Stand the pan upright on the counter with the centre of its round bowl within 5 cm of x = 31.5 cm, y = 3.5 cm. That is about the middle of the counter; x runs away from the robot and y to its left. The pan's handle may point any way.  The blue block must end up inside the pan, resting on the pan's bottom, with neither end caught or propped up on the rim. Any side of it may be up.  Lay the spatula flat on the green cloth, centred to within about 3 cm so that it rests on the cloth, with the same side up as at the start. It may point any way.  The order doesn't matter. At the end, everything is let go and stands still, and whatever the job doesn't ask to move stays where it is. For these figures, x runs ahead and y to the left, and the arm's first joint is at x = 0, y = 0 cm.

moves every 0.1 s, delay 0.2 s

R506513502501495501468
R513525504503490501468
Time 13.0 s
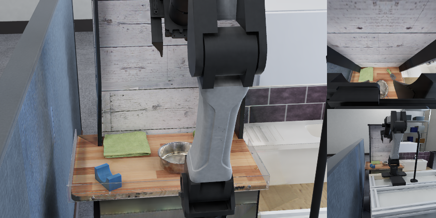C525 R510586508494566575600500508074

R519539504504486501481
R519546504503483501500
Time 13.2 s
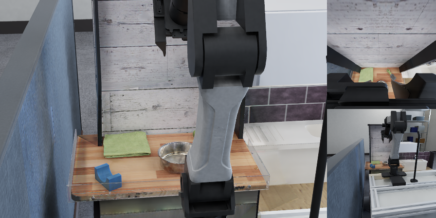C525 R512587509492564576599501510040

R511539506505481501505
R509534509507479501500
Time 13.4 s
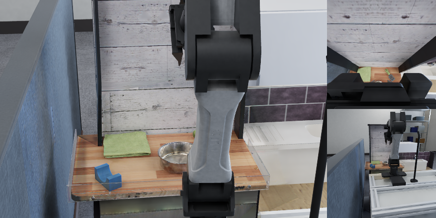C525 R517595508488565575599501514045

R509534510508478501500
R511539510507478501500
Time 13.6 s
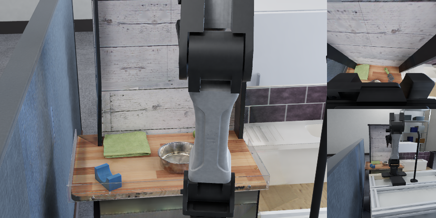C525 R519600508482563576598502522041

R512544508506478502500
R511545507506477502500
